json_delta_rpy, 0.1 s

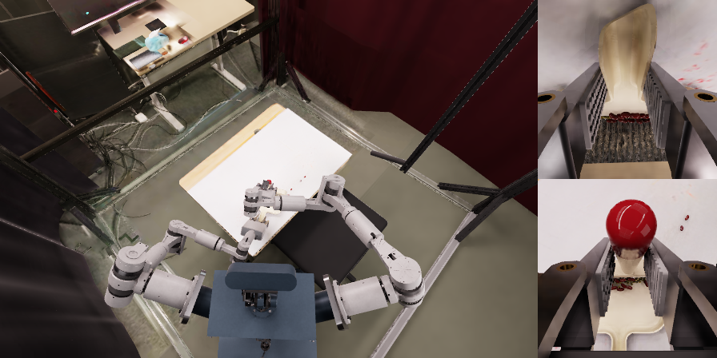R 473 7 210, 68 -17 -71, -24 -97 1, 21. L 379 45 26, 63 -15 -76, 24 97 0, 25. Camera -102 -26 1373, 46 3 -89, 3 -100 -1

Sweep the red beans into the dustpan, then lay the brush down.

{"right": {"position": {"x": -4.4, "y": 1.1, "z": 0.9}, "grip": 0.00}, "left": {"grip": 0.00}}
